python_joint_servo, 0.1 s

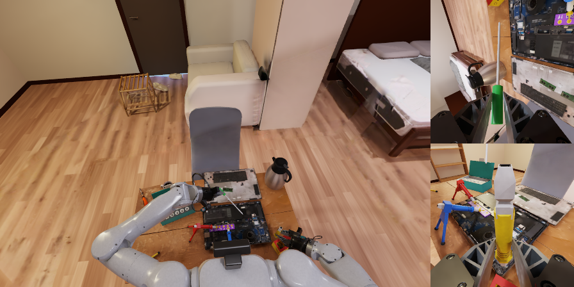R joints -12 36 -39 -123 47 -22 33, 212 -273 165, 61 65 -46, 73 -69 0, 18. L joints 13 -28 -13 -121 18 -23 -37, 394 -1 315, 27 -75 -60, 9 64 -76, 14. Camera -90 41 1251, 66 -3 -75, -9 -100 -3
right.servo_j([-0.206, 0.633, -0.677, -2.141, 0.816, -0.384, 0.571])
right.gripper.move(0.018)
left.servo_j([0.227, -0.494, -0.231, -2.113, 0.313, -0.406, -0.652])
left.gripper.move(0.014)

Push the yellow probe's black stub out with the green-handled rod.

right.servo_j([-0.184, 0.580, -0.633, -2.190, 0.842, -0.294, 0.542])
right.gripper.move(0.000)
left.servo_j([0.281, -0.463, -0.279, -2.090, 0.264, -0.391, -0.688])
left.gripper.move(0.000)
